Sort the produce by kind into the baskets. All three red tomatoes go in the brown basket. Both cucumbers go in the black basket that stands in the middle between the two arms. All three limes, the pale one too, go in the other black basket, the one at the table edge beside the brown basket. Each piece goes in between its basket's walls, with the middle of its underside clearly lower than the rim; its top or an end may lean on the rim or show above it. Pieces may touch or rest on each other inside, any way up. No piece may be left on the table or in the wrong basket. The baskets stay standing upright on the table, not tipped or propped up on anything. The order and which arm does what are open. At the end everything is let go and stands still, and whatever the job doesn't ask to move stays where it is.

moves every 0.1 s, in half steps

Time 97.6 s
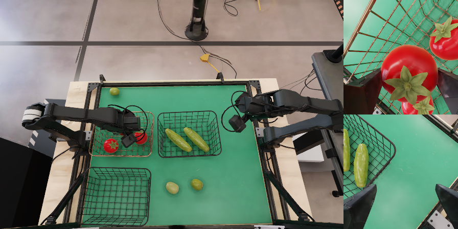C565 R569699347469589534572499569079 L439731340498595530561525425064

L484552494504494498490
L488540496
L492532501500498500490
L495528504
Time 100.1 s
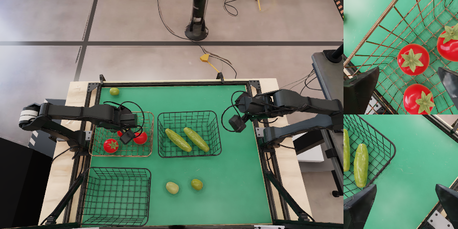C565 R569699347469589534572499569079 L436724344497596529571523433079

L474444558494474492500
L477458555494478492500
L477472555495480493500
L478476557497478493500
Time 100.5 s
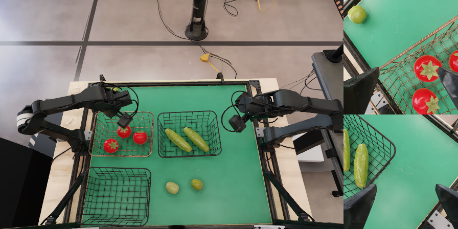C565 R569699347469589534572499569079 L432716356498597526582516445079

L477486559495478493500
L478492563495480493500
L478504563495480493495
L478510563496480495495
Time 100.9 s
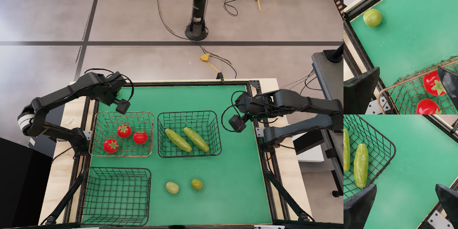C565 R569699347469589534572499569079 L428716368499598522590511457077

L478516561496478495500
L480520560496480495500
L481526560496480495500
L481528558496482495500
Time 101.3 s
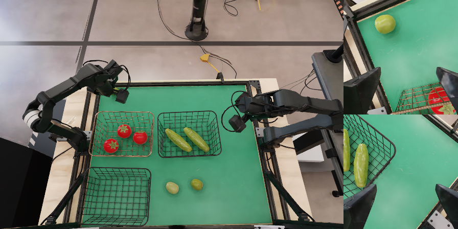C565 R569699347469589534572499569079 L423720380499598519595506471075

L481530558497482497500
L481530558497480497500
L482530557495480498500
L482530557494482496500
